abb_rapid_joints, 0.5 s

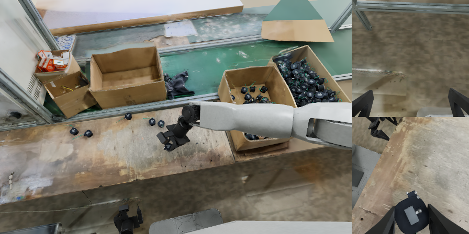R joints -51 -36 87 88 -13 -14 52, 455 24 97, -22 52 -82, 92 38 0, 36. L joints -28 5 3 -68 4 -4 4, 261 288 -215, 69 0 -72, 1 -100 0, 89. Torso joints -155. Base. Head -12 58. Camera 167 47 837, 50 -10 -86, -21 -98 -1
T_ROB_R: MoveAbsJ [-50.5,-35.7,87.5,88.0,-12.9,-14.4,52.0], vmax, fine, tool0;
T_ROB_R: g_MoveTo 36.4;
T_ROB_L: MoveAbsJ [-28.0,4.7,2.9,-67.9,3.9,-3.8,4.3], vmax, fine, tool0;
T_ROB_L: g_MoveTo 89.0;
Set_torso [-154.6];
Set_base [0.0,0.0,0.0];
Set_head [-12.1,58.3];

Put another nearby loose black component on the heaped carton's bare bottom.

T_ROB_R: MoveAbsJ [-51.9,-36.4,88.6,89.3,-14.1,-14.9,52.1], vmax, fine, tool0;
T_ROB_R: g_MoveTo 0.5;
